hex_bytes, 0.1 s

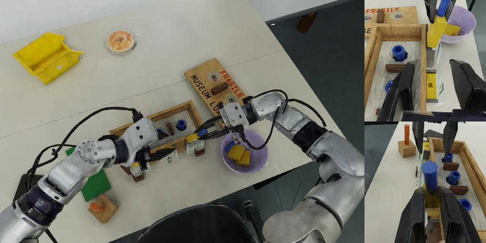R 44 528 211, -90 31 -29, -35 -15 92, 14. L -35 525 188, 80 50 32, 38 0 -93, 33. Camera 688, 0 91 42, 100 0 0

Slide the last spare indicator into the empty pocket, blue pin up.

7EA8147F584C807879FFF800800800800800800965
